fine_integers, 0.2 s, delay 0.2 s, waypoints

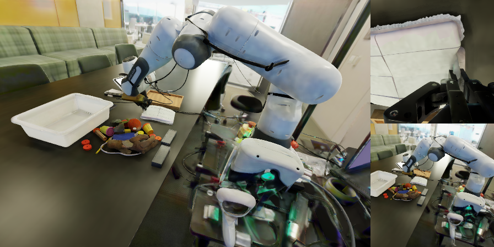R 659 -308 44, -8 -34 -94, 99 4 -10, 9. Camera 197 566 560, 17 -84 -52, -95 -28 15
65907,-30768,4446,20070,21277,-4540,925

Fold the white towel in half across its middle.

66196,-30642,3888,19914,21259,-4389,30
